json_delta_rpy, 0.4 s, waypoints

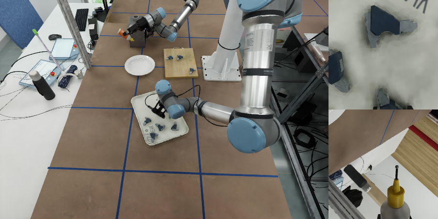R 675 -16 268, 77 61 -16, -33 61 72, 37. L 365 430 18, -15 -19 -97, 80 -60 -1, 46. Camera 393 1134 1015, 1 -59 -81, -100 -2 0

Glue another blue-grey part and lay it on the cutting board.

{"right": {"position": {"x": 0.0, "y": 0.0, "z": 0.1}, "grip": 0.00}, "left": {"position": {"x": 0.0, "y": -1.1, "z": 2.5}, "rotation": {"roll": 0.0, "pitch": -0.1, "yaw": 0.0}, "grip": 0.00}}
